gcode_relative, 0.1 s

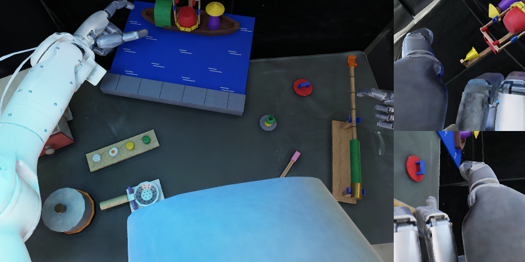R 474 -427 143, 46 83 -31, -26 46 85, 51, tips -47 -67 201, -45 -127 201, -20 -77 98, -1 -80 91, 17 -86 81. L 692 143 227, 19 -89 -41, 93 30 -21, 95, tips -62 47 198, -65 158 196, -20 75 101, 0 78 94, 18 84 83. Camera 173 44 791, 36 -4 -93, -11 -99 0

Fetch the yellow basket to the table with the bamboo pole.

T1 G91 G1 X-26.8 Y-10.8 Z-4.7 A4.0 B2.7 C-0.8 S50.1
